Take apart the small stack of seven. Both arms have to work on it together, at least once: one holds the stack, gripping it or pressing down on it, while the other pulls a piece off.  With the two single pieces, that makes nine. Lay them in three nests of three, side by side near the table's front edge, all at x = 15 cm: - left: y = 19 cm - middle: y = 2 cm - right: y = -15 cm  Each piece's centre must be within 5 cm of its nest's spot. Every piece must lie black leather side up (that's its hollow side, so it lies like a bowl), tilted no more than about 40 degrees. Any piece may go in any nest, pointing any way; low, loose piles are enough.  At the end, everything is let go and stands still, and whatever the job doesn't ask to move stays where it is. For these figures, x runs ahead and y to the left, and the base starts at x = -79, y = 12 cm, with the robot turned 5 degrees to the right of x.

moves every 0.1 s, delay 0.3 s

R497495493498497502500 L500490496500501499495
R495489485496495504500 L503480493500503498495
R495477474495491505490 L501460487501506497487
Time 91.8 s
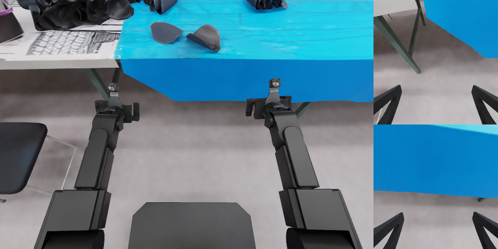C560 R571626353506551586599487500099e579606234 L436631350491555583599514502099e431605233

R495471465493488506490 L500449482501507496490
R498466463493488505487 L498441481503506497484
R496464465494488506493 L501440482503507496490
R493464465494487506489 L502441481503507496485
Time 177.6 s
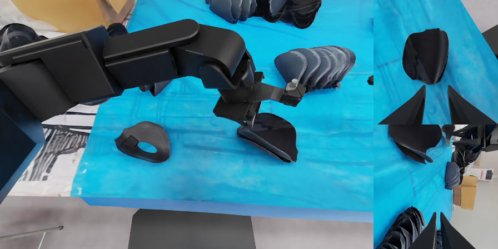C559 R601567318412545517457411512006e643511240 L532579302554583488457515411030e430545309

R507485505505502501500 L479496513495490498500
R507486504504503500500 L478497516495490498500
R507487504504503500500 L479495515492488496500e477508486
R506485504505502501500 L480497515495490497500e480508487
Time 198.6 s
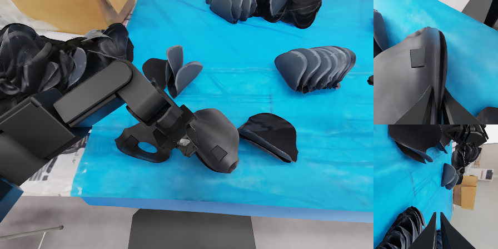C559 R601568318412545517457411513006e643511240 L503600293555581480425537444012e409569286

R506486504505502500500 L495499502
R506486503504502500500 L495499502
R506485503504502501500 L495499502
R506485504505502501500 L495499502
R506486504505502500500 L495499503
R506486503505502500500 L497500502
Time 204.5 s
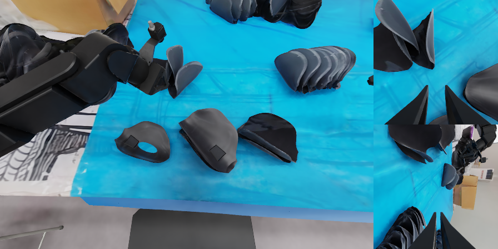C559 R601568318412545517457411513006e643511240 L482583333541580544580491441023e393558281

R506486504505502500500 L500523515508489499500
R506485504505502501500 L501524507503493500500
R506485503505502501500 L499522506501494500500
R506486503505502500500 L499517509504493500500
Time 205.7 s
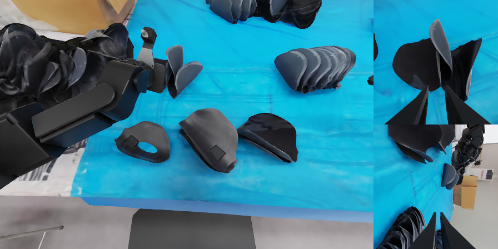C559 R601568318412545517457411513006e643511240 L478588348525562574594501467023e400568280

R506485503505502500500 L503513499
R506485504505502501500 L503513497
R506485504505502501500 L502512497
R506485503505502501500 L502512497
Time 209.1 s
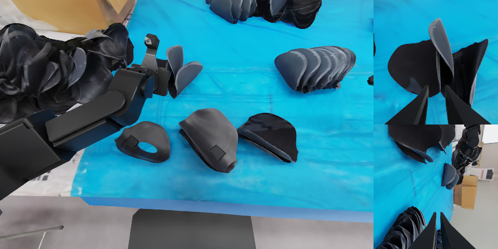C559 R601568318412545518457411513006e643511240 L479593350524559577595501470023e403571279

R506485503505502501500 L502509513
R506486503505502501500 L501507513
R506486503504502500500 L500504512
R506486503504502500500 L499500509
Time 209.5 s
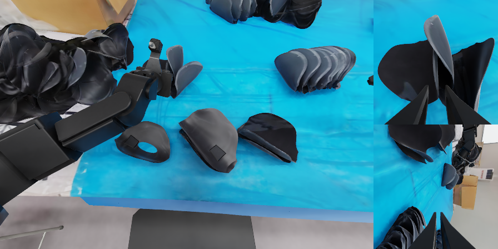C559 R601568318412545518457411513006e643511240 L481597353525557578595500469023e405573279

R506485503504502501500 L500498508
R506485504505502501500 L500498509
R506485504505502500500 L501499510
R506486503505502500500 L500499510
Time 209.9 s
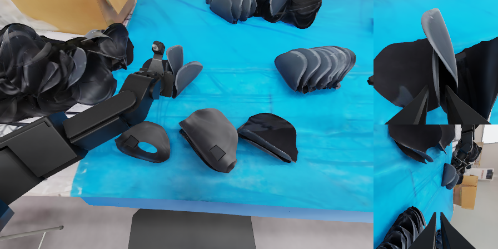C559 R601568318412545518457411513006e643511240 L482600355525558578595500470023e407574279

R506485503505502501500 L501499509
R506485503505502501500 L500496508
R506485503505502501500 L499494506
R507486503504502500500 L499492505502500499476
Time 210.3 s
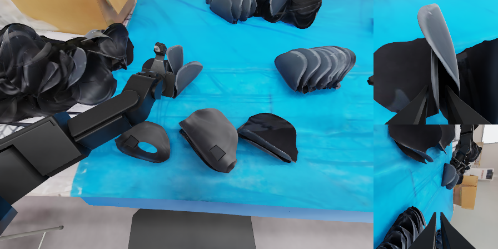C559 R601568318412545518457411513006e643511240 L483603357525558577595500470023e408575280

R507486503504502500500 L499492505502500499476
R506485504505502501500 L498493505502500499489
R506485504505502501500 L499494504501500500494
R506486503504502500500 L498495504501499500494
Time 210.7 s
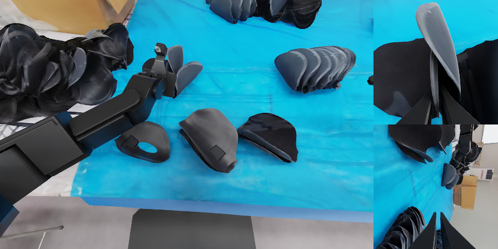C559 R601568318412545518457411513006e643511240 L483603357525558578595500470008e408575280

R506486503504502500500 L498494504501499500495
R506485504505502501500 L498494504
R506485504505502501500 L499495503
R506485504505502501500 L499494504
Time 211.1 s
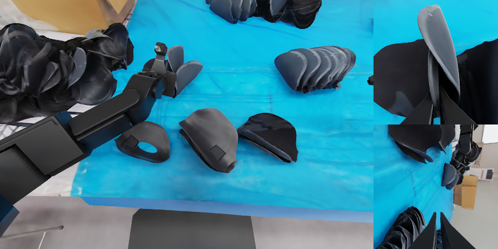C559 R601568318412545518457411513006e643511240 L483603358525558578595499469005e408575280

R506486503505502500500 L499494503
R506486504505502500500 L499495503
R506485503504502501500 L499494504
R506485503504502501500 L499494504
R506485503505502501500 L499494504
R506486504505502500500 L499494504
R506486503505502500500 L499494504
R506485503504502501500 L499495503
R506485503504502501500 L499495503
R506485504505502500500 L499495503
R506485504505502500500 L499495503
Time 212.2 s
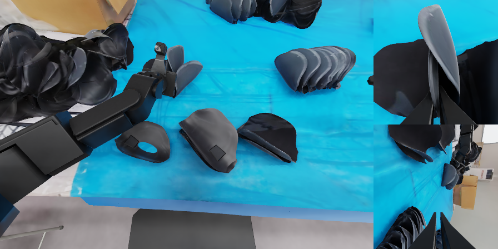C559 R601568318412545518457411513006e643511240 L483603358525558578595499470005e408575280

R506485504505502501500 L496495502
R506485504505502501500 L493495501
R506486503504502501500 L487494500
R506486503504502500500 L482493498
R506486503505502500500 L479491494
R506485504505502501500 L481487490
R506485503505502501500 L484480486
R506486503505502500500 L485475483
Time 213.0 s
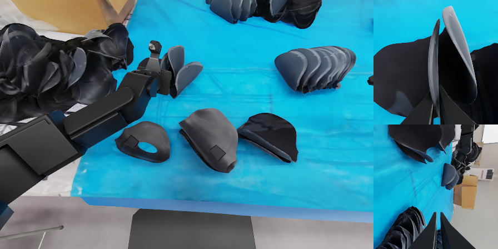C559 R601568318412545518457411513006e643511240 L478601359523558578596500471005e405573279

R506486503504502500500 L492469480
R507485503504502501500 L497463479501502499495
R506485504505502501500 L503458479502503499495
R506485504505502500500 L505451482504503499495e494491502
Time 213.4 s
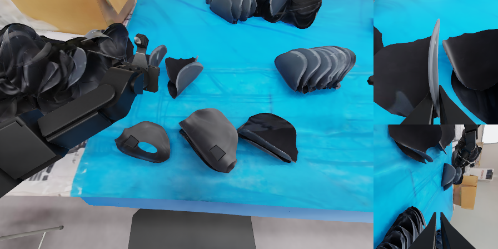C559 R601568318412545518457411513006e643511240 L471595355523558578596500472005e398570276

R506486503505501500500 L506464489505502498495e497496501
R506485503505502501500 L505482495504502497495
R506485504505502501500 L503494497
R506486503504502501500 L502495497
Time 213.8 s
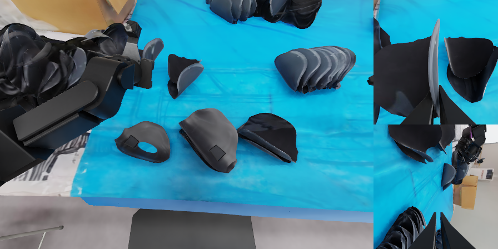C559 R601568318412545518457411513006e643511240 L471582348524558578596500471005e395567275

R506486504504502500500 L501495498
R506486504504502500500 L501495498
R506485504505502501500 L501495498
R506485504505502501500 L501495498
R506485504505502500500 L501495498
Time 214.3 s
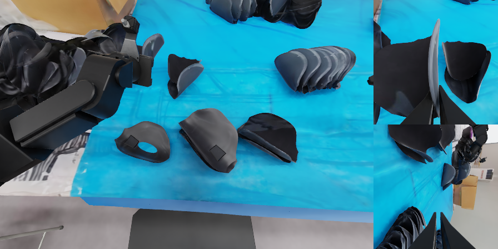C559 R601568318412545518457411513006e643511240 L471581348524558578596499471005e395567275

R506486504505502500500 L501495498
R506485503505502501500 L500496498
R506485503504502501500 L500497499
R506486503504502501500 L500498500
R506486504505502500500 L499498500
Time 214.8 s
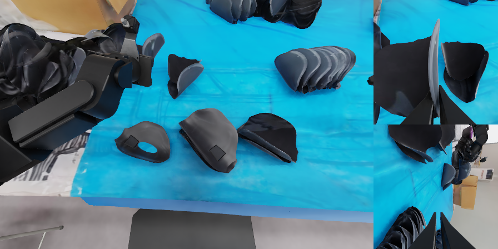C559 R601568318412545518457411513006e643511240 L471581347525557578595499470005e395566275

R506486504505502500500 L499498500
R506485503505502501500 L500498500
R506485503505502501500
R506486503504502501500 L500498500
R506486503504502500500 L500498500
R506486503504502500500
R506485503505502501500
R506485504505502501500
R506485503505502501500
R506486503504502500500
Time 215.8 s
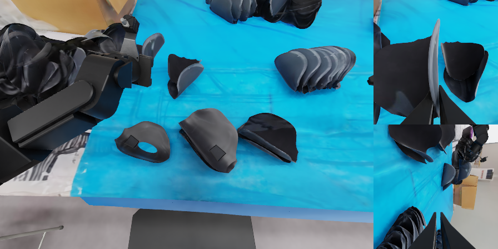C559 R601568318412545518457411513006e643511240 L471580347525557578595499470005e394566275

R506486503504502500500
R506485504505502501500
R506485504505502501500
R506485503505502500500
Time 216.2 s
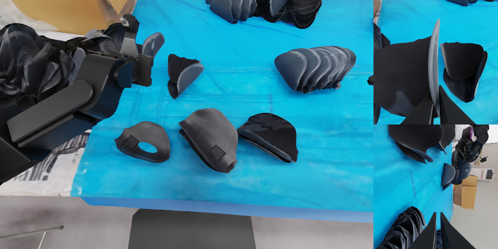C559 R601568318412545518457411513006e643511240 L471580347525557578595499470005e394566275

R506486503505502500500 L499499498500502501495
R506485503505502501500 L498499496501504501495
R507485504504502501500 L496497491502509501495
R507486503504502501500 L494498486502513501495
R506486504505502500500 L490499482502515502495
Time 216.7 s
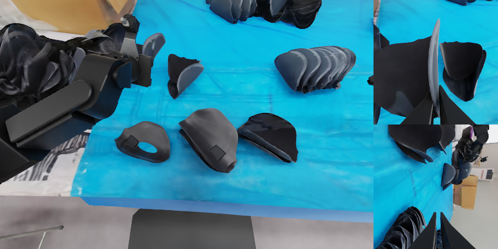C559 R601568318412545518457411513006e643511240 L471580347527557578595500467005e393565274

R506486504505502500500 L490503480502517503495
R506485504505502501500 L490505479502517503495
R506485503504502501500 L489505479501516503495
R506486503504502500500 L489504480501516503495
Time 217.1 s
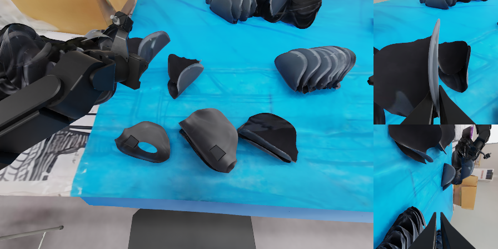C559 R601568318412545517457411513006e643511240 L470576342543553573585504448005e385559269

R506486504505502500500 L490504481501516503495
R506485504505502501500 L488505485501515503495
R506485504505502501500 L486505488501515503495
R506485504505502501500 L484505490502514503495
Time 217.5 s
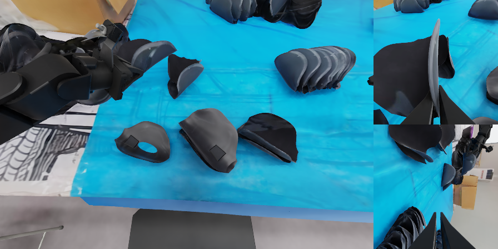C559 R601568318412545517457411513006e643511240 L469574332560551561567510426005e375549261

R506486503504502500500 L484504491503514503495e492487489
R506486503504502500500 L485506490502515504495
R506485504505502501500 L485505492502514503495
R506485504505502501500 L484505493503514503495
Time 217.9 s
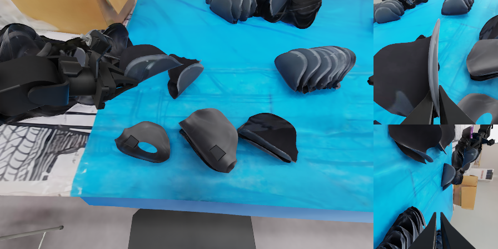C559 R601568318412545517457411513006e643511240 L467574322575551542540515410005e370541255

R506486504505502500500 L485504492503514503495
R506486503505502500500 L486505492502514503495
R505485503505502501500 L487504491502514503495
R506485503505502501500 L487504492503514503495
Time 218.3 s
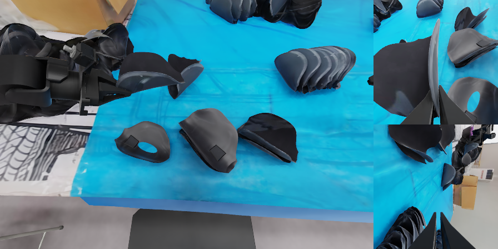C559 R601568318412545517457411513006e643511240 L464574316582551526518520404005e369538254

R507485503504502501500 L487504490503515503495
R507486503504502500500 L488502491503515502495
R506486504505502500500 L490501492503515502495
R506485504505502501500 L493503492503515502495
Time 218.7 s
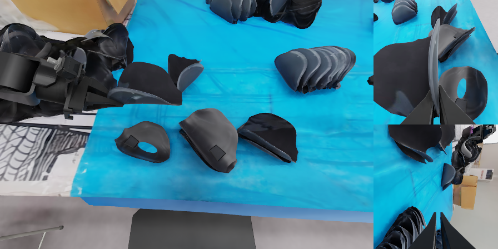C559 R601568318412545518457411513006e643511240 L461575308584554506492524403005e369536254

R506485503505502501500 L495505491503516501495
R506486504504502500500 L497511491502513500495
R506486503504502500500 L498519492501510500495
R505485504505502501500 L500533490498507499495
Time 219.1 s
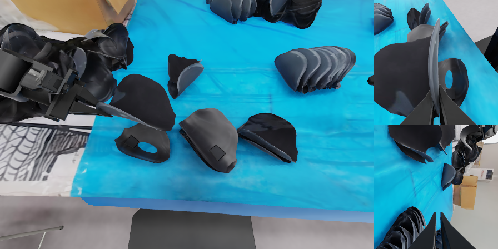C559 R601568318412545517457411513006e643511240 L456576301581558488466528410005e369537255

R506485504505502501500 L504537491497505498495e504511503
R506485504505502501500 L505527492497503499495e502501504
R506485503505502501500 L501527491496502501495
R506486503505502500500 L499523500
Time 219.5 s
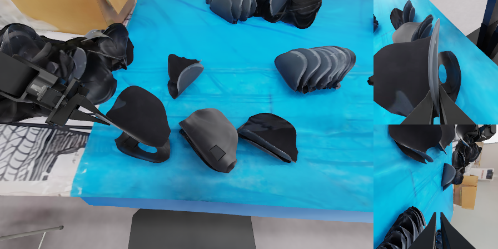C559 R601568318412545517457411513006e643511240 L454583300578559480455532417005e371542256

R506486503504502500500 L500524498
R506485503504502501500 L499525497497499501495
R506485504505502501500 L500523496496499500495
R506485504505502500500 L501520496496499500495e502503503
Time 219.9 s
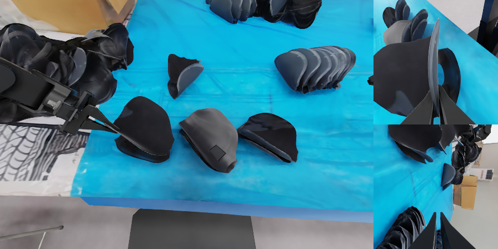C559 R601568318412545518457411513006e643511240 L455590299578559478452533419005e372543257

R506486503505502500500 L500519497496499501495e502503503
R506485504505502501500 L498517497497499501495
R506485504505502501500 L499514501
R506486503505502501500 L499512499
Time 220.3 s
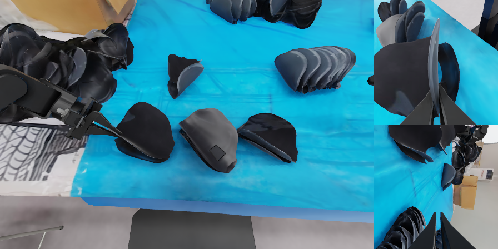C559 R601568318412545518457411513006e643511240 L455596298578558477452532418005e372544258

R506486503504502500500 L499513499497499500495
R506486503504502500500 L500516498497499500495
R506485503505502501500 L500515497497499501495
R506485504505502501500 L501513495496499501495
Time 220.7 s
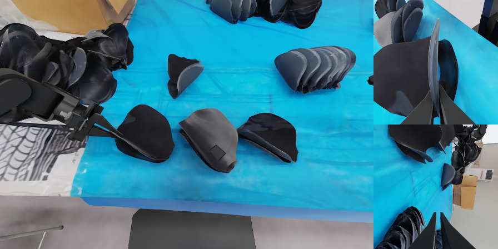C559 R601568318412545518457411513006e643511240 L455598299578559478452533418005e372544258

R506486503504502501500 L500510496497499500495
R506486503504502500500 L501510496497499500495
R506486504505502500500 L500510496497499500495
R506485504505502501500 L500509496497499500495
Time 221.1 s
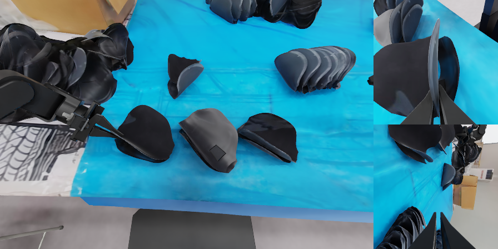C559 R601568318412545518457411513006e643511240 L455599299578559479453533418005e372545258

R506485503505502501500 L500510496497499500495
R506486503504501500500 L500509496497499500495
R506486503504502500500 L500509496497499500495
R506485504505502501500 L500509497497499500495
R506485504505502501500 L500509496497500500495
R506486504505502501500 L500509497497499500495
